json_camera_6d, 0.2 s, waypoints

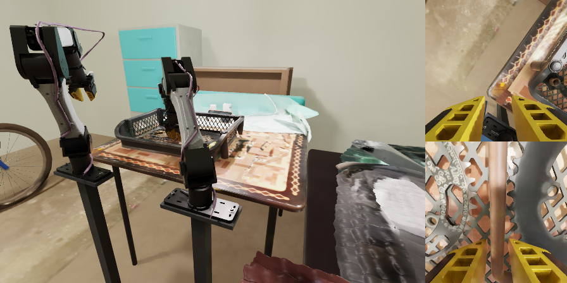R -166 -16 993, 8 87 48, 94 10 -34, 24. L -526 -180 875, -6 73 68, 98 -9 18, 31. Camera 373, -1 -93 -37
{"right": {"position": [-0.166, -0.016, 0.993], "rotation": [0.343, -0.480, 0.808, 0.936, 0.103, -0.336], "gripper": 0.024}, "left": {"position": [-0.526, -0.180, 0.875], "rotation": [-0.189, -0.675, 0.713, 0.980, -0.088, 0.177], "gripper": 0.031}}

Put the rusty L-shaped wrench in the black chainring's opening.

{"right": {"position": [-0.172, -0.022, 0.987], "rotation": [0.346, -0.475, 0.809, 0.936, 0.116, -0.332], "gripper": 0.030}, "left": {"position": [-0.525, -0.181, 0.875], "rotation": [-0.190, -0.675, 0.713, 0.980, -0.088, 0.177], "gripper": 0.032}}
